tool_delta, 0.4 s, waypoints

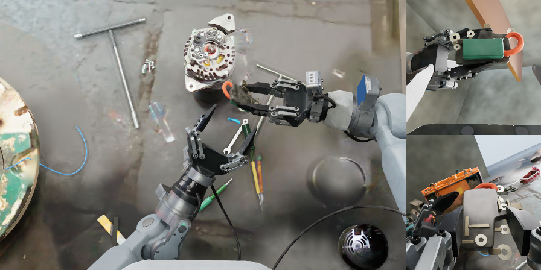R 79 1063 322, -99 -3 14, 12 36 93, 43. L 65 1072 285, 53 -32 79, -79 -54 31, 100. Camera 1456, 0 97 22, 100 0 0

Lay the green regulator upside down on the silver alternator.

R510601550489458474457 L501499499501500500501
